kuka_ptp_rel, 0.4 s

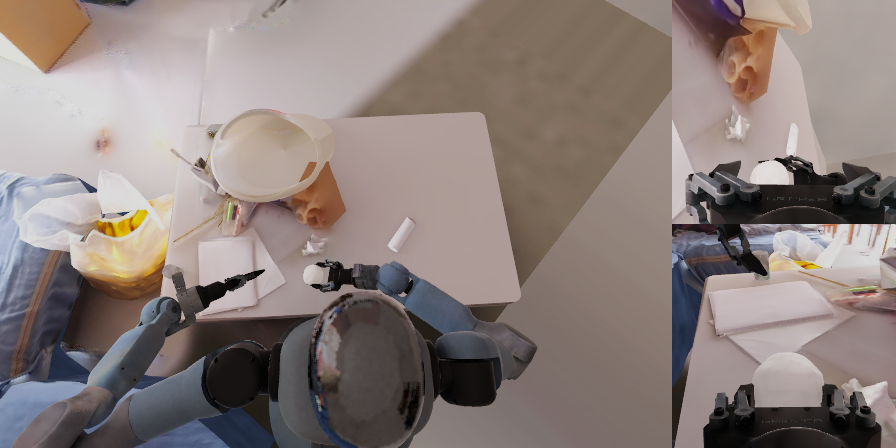R joints -55 52 -20 114 12 -22 -28, 270 112 57, 14 85 -51, 99 -17 0, 61. L joints 138 -23 -64 -108 -99 25 49, 264 255 164, 46 -84 -28, -13 -38 92, 103. Camera 43 33 1218, 33 -1 -94, -1 -100 0

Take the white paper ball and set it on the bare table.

R: PTP_REL {A1 -0.38, A2 0.24, A3 -0.54, A4 -1.42, A5 -0.79, A6 0.86, A7 0.60}
R: GRIP(19.1)
L: PTP_REL {A1 2.37, A2 1.39, A3 -1.08, A4 0.00, A5 -1.13, A6 -1.47, A7 0.24}
